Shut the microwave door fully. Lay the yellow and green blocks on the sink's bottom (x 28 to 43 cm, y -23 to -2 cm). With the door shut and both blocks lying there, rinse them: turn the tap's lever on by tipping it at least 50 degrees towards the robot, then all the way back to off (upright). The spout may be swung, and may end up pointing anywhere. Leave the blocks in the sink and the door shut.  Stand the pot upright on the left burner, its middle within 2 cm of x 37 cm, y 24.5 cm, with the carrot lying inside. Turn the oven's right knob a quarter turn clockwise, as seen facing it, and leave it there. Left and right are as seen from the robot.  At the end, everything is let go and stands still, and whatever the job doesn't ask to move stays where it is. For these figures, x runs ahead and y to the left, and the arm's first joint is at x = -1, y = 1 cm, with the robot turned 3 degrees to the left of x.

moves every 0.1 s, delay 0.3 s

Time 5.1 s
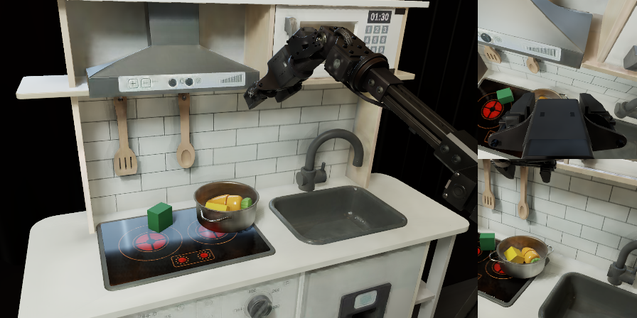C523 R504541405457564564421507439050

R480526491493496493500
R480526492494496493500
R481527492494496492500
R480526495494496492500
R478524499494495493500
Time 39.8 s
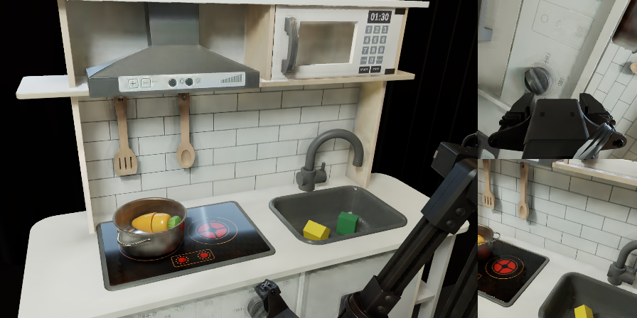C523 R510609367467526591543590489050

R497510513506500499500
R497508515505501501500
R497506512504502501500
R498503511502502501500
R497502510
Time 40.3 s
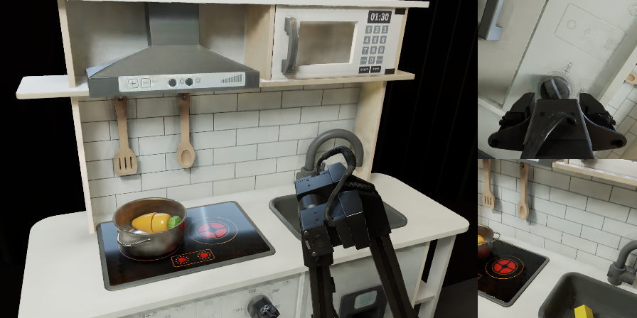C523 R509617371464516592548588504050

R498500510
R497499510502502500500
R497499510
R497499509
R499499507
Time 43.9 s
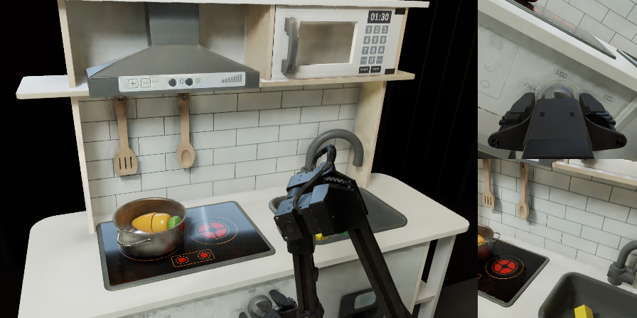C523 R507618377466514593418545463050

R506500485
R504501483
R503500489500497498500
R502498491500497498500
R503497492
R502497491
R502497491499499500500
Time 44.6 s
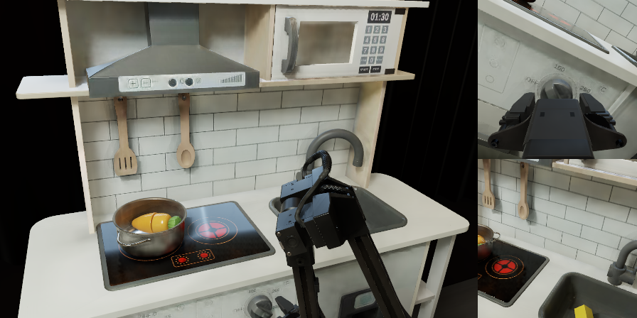C523 R509617372466514593418544463050

R502497491
R503497492
R502498493
R501499495
R501500497
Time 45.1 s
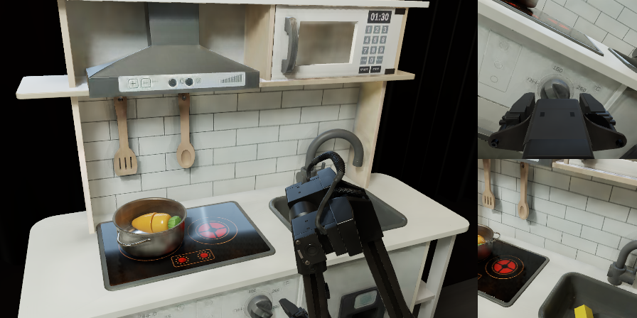C523 R510615369465513593418544463050

R502501499
R502501499
R502501499
R502501499
hold
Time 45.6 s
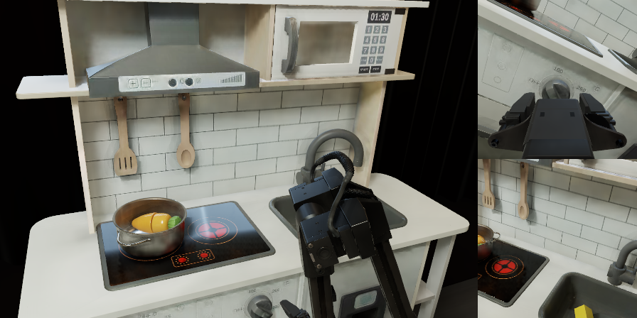C523 R510615368465513593418543462050

hold
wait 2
R503486501493502501469
R505472502486503501469
R501455504484504509483
R500448505481504511500
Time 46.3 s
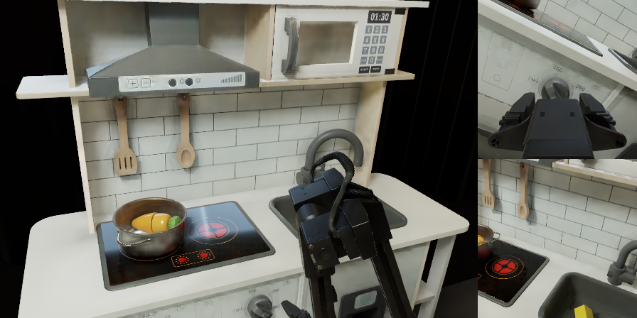C523 R511615367466520592420545461037

R505441513479505514500
R509435520478506516500
R518433533480508517500
R526433543485511517500
R531447546492514513500
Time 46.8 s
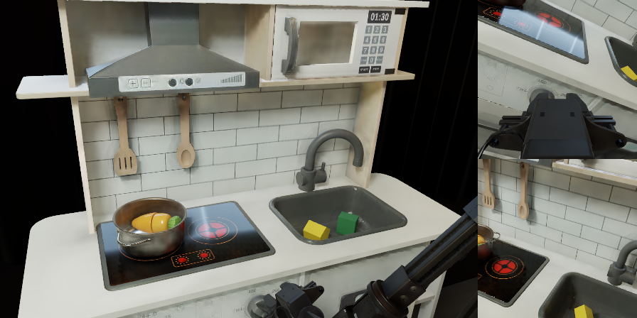C523 R513601369473547584418534455020

R530459545494514509500
R529470542494514505500
R520485526496511502500
R517493523496507501500
R517491528495505501500
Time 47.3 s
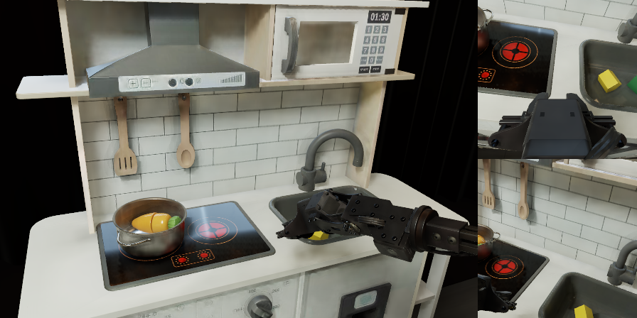C523 R522581386474560575409509460020

R523488534494509501500
R516495521495506500500
R515499522497505500500
R516497529497504501500
R519497536497505502500
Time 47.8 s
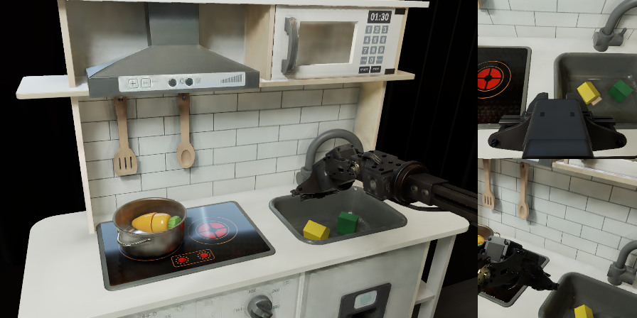C523 R528576399477564573406504467020

R514500523498504500500
R513504522499503500500
R513502530501502501500
R517505536501503501500
R513504525
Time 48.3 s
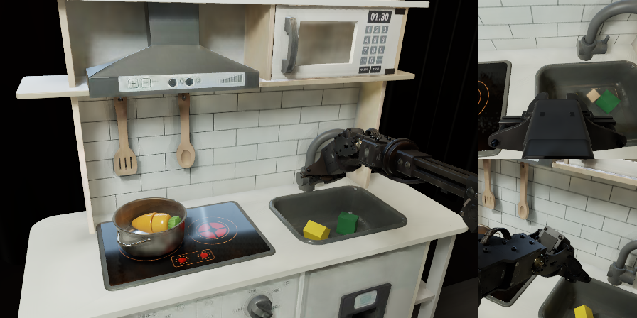C523 R533575410478565573405501470020

R513507525501502501500
R512506532504501501500
R516510536504502501500
R512509522
R512509523502502500500
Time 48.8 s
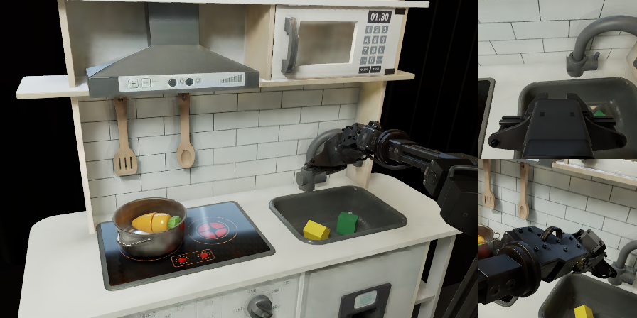C523 R538577427477560576404500471020

R512507530504501500500
R513510530503501501500
R512510523
R511507519502501500500
R509505517
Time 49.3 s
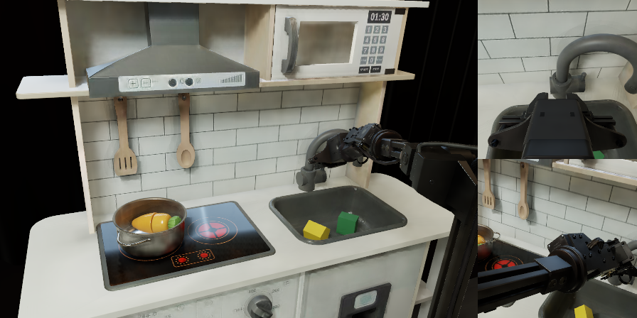C523 R541580438475555580404500471020

R508505515501501500500
R508504512502501500500
R507502510
R507502509
R506502509501501500500
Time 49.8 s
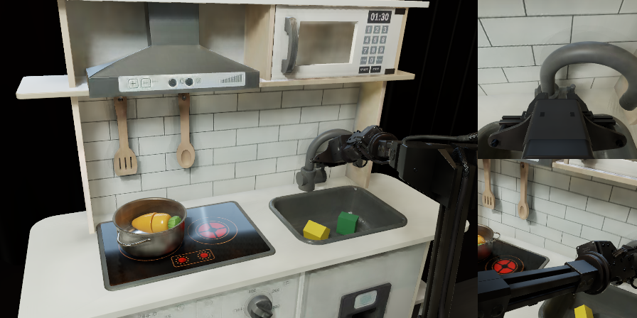C523 R544582446475553581404500471020

R506502508
R507502508501500500500
R506500506
R505500503
R504500501
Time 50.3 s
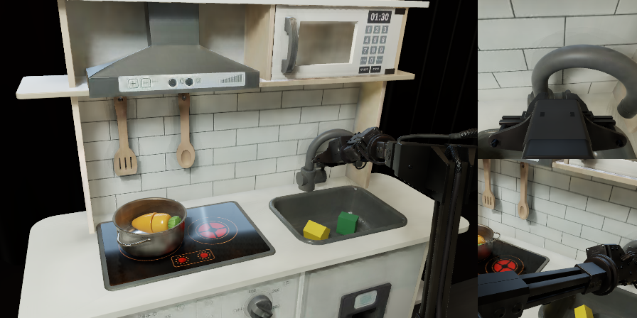C523 R544583449475551582404500471020

R504499501
R503499501
R503500501
R503499501
hold
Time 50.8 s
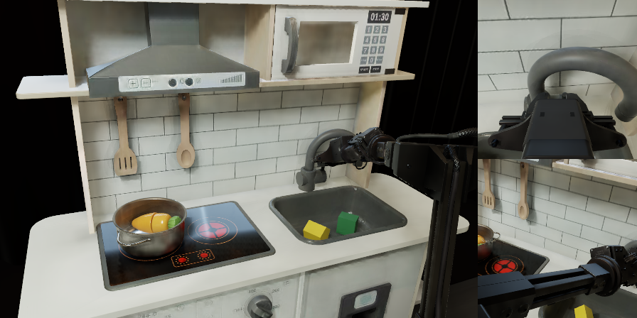C523 R545583449475551582404500471020

hold
hold
hold
R496503505
R494505509
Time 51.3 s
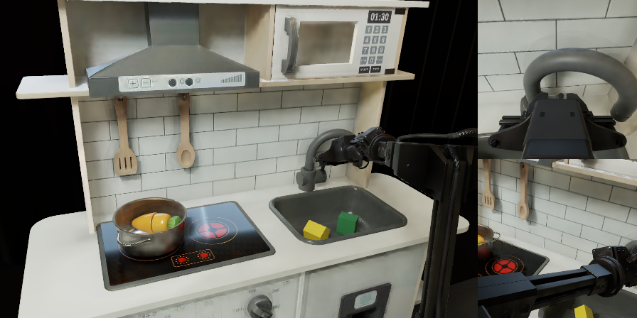C523 R546583450476551583404500472020

R493508508
R494506505
R496503505
R496503506
R496504507
R497504507
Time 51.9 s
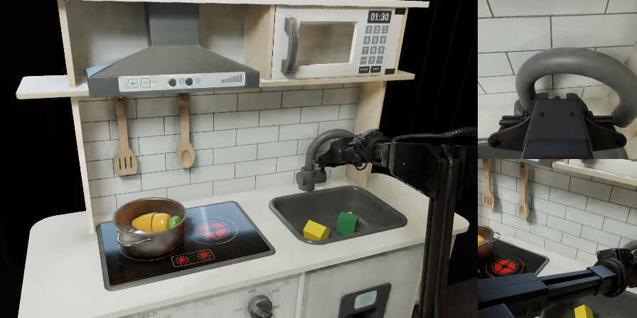C523 R546585453476551583404501472020

R496505507
R497504504
R496502501
R496500500
R496499500
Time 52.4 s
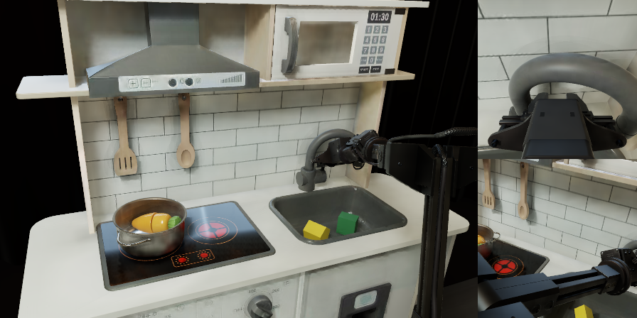C523 R546587456476551583404501472020

R497499500
R497499500
R498499500
hold
hold
hold
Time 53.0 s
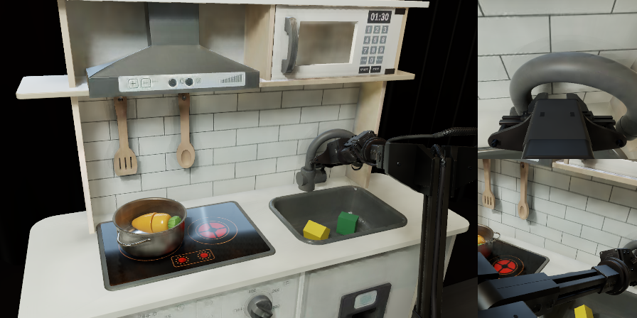C523 R545587456476551583404500472020

R499500500500499500495
R500500500500499500495
R500500500500499500495
R500500500500500500495
R500500500500500500495
R500500500500499500495
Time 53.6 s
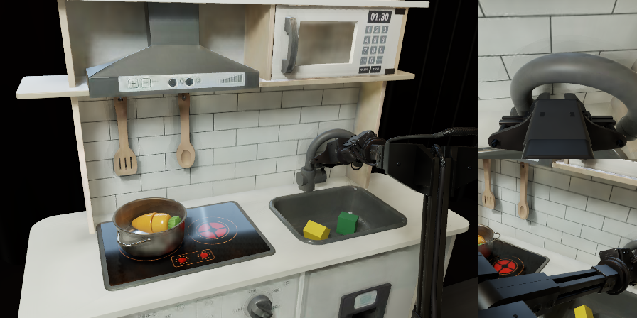C523 R545587456476551583404501472014

R500500500500500500495
R500501500500500500495
R500500500500500500495
R500500500500500501495
R505502492500501500509
